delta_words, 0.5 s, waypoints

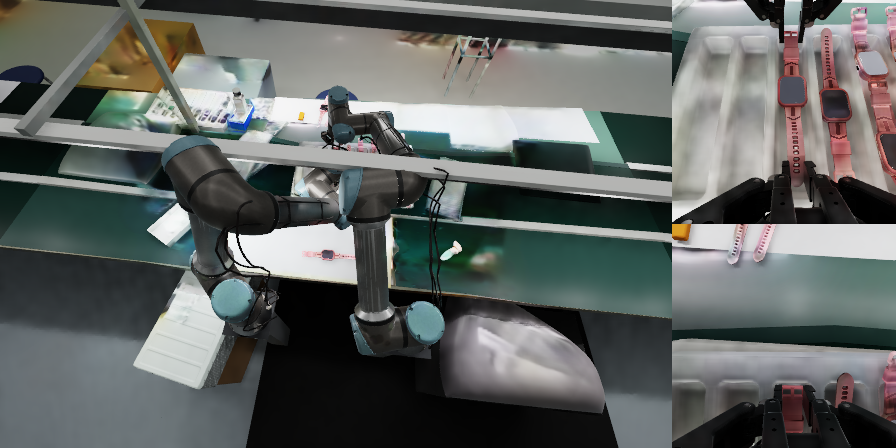R 22 978 919, 0 99 15, 100 1 -2, 24. L 18 979 716, 1 92 40, 100 0 -3, 18. Camera 1058, 2 88 47, 100 -2 0

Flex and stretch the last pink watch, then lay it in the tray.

R right 1 up 25 near 2 tipaway 0 open 22 L left 2 up 21 near 4 tipaway 0 open 28
